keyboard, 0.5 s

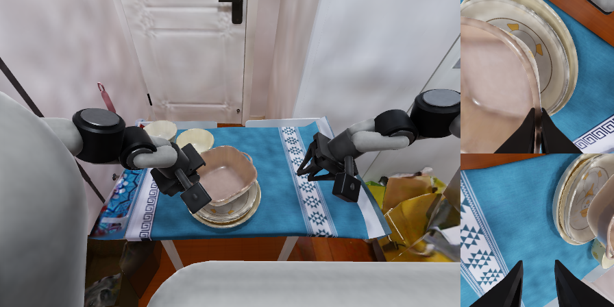R 176 412 330, -49 87 8, -86 -50 12, 29. L -85 432 314, 26 95 18, -80 31 -52, 5. Base. Camera 547, 0 72 69, 100 0 0

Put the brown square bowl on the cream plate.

L> d4 f33 s1 e2 j1 x5
